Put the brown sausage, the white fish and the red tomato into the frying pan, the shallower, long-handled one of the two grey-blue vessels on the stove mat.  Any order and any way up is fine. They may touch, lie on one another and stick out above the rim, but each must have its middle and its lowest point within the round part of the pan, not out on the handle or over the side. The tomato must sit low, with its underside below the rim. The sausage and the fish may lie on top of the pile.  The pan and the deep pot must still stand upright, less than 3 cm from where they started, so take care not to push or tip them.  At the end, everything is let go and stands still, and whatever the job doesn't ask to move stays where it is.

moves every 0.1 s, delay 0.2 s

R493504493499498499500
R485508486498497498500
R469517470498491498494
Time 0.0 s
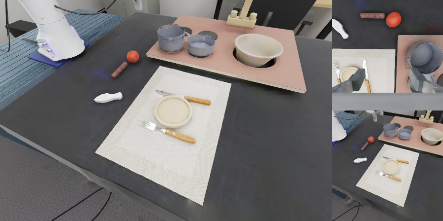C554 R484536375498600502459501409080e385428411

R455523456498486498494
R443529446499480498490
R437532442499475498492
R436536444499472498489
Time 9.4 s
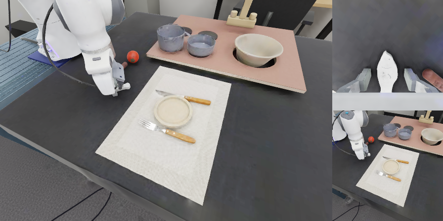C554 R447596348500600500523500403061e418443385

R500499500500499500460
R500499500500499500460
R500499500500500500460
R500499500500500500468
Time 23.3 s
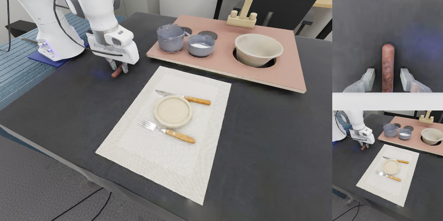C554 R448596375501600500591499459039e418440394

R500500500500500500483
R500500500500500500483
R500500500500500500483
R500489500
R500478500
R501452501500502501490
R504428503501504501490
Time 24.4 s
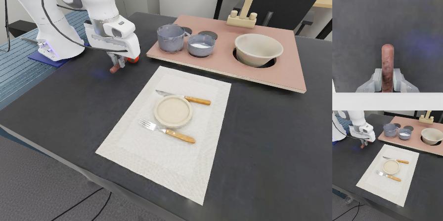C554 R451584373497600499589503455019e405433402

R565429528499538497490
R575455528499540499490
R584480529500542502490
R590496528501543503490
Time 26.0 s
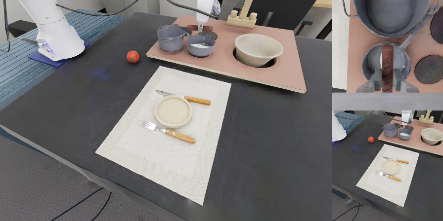C554 R534567396500600501476501403019e434448410

R507505504499505500490
R506503504499504499490
R506500504499504499490
R505498504499504499490
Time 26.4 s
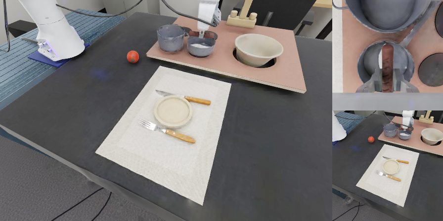C554 R535571396499600501474500403019e438452410

R505497504499504499490
R505496504499504499490
R505496504499504499490
R505496504499504499490
R505496504499504499490
R505496504499504499490
R504497504499503499490
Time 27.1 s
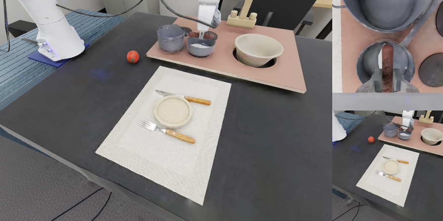C554 R536572396499600501473501404019e438452410

R503498502
hold
hold
R500500498
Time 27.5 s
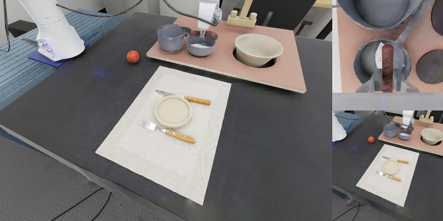C554 R537571397500600500471500404019e438452411

hold
hold
hold
hold
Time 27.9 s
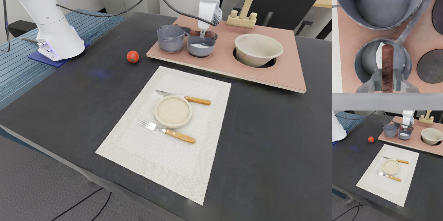C554 R537571397500600500470500404019e438452411

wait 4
R502508500
R503515500
R503521500
R503524500
R503521500
R502517500
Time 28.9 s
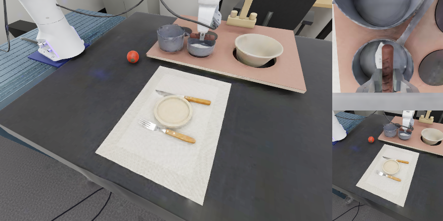C554 R537575397500600500470500405019e440454411

R502511501
R502507501
R502503501500499500515
R501501501500499500515
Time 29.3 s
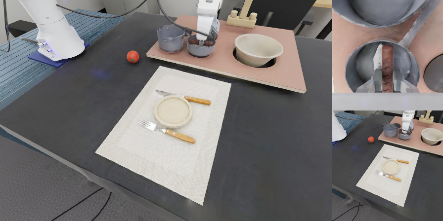C554 R537580396500600499470499405019e442457411

R501501501500499500511
hold
hold
hold
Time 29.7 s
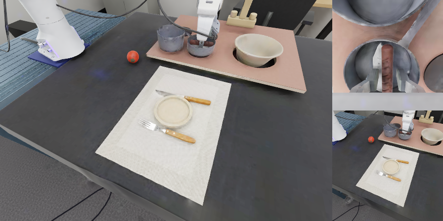C554 R538580397500600499470499405032e442457411

R500489501
R499477501
R481460499501503500507
R461444498501507501507
R431444497501514502515
R406450497501519502512
R388465498501523502520
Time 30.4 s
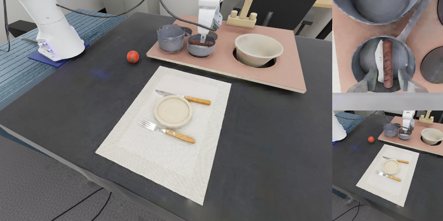C554 R537573396502600499466500406042e438452411

R380477499501526501515
R379488499500527500520
R381495499500527500515
R385502499499525500507
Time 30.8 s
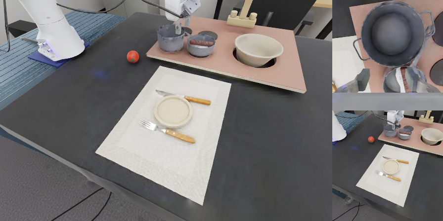C554 R507563394500600500440500420072e417437411

R389507499499524499500
R405514501500519499500
R419519501500515498500
R441522501500511498500
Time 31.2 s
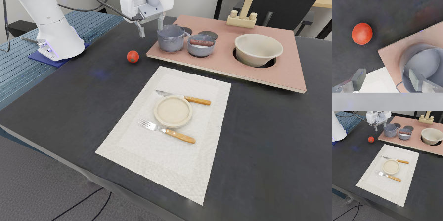C554 R478567393498600500420499440079e400430409

R457524500499508499500
R471521500499504499500
R480520500
R486518499
